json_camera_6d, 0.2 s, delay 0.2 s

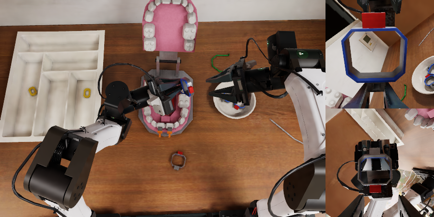R 128 -56 696, -89 10 44, 29 87 39, 34. L 49 -69 758, 94 -34 9, 27 86 44, 16. Camera 906, 1 -36 -93
{"right": {"position": [0.128, -0.056, 0.696], "rotation": [0.339, -0.478, 0.810, 0.293, 0.872, 0.392], "gripper": 0.034}, "left": {"position": [0.049, -0.069, 0.758], "rotation": [0.226, 0.385, -0.895, 0.271, 0.857, 0.438], "gripper": 0.016}}

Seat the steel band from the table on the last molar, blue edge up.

{"right": {"position": [0.143, 0.047, 0.750], "rotation": [0.604, -0.566, 0.561, 0.621, 0.776, 0.113], "gripper": 0.035}, "left": {"position": [0.025, -0.058, 0.769], "rotation": [0.406, 0.133, -0.904, 0.260, 0.932, 0.254], "gripper": 0.001}}
